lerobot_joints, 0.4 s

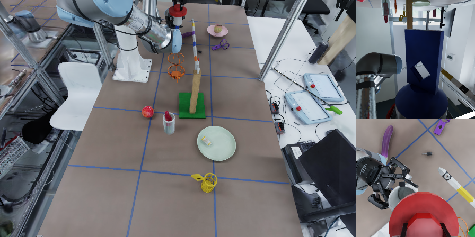R joints 25 -6 93 -134 108 23, 328 144 423, -1 3 -100, 74 -67 -2, 53. L joints -18 -102 -87 -233 -80 171, 323 191 326, 30 -89 34, 95 31 0, 65. Camera 406 -1129 996, -2 57 -82, 100 7 2
{"right_j1.pos": 25.5, "right_j2.pos": -6.0, "right_j3.pos": 93.4, "right_j4.pos": -134.3, "right_j5.pos": 108.2, "right_j6.pos": 23.0, "right_grip.pos": 61, "left_j1.pos": -18.3, "left_j2.pos": -102.2, "left_j3.pos": -87.3, "left_j4.pos": -233.1, "left_j5.pos": -79.7, "left_j6.pos": 171.1, "left_grip.pos": 74}

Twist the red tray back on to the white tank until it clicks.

{"right_j1.pos": 23.4, "right_j2.pos": -1.6, "right_j3.pos": 84.7, "right_j4.pos": -129.5, "right_j5.pos": 107.0, "right_j6.pos": 15.9, "right_grip.pos": 15, "left_j1.pos": -18.3, "left_j2.pos": -102.2, "left_j3.pos": -87.3, "left_j4.pos": -233.1, "left_j5.pos": -79.7, "left_j6.pos": 171.1, "left_grip.pos": 28}
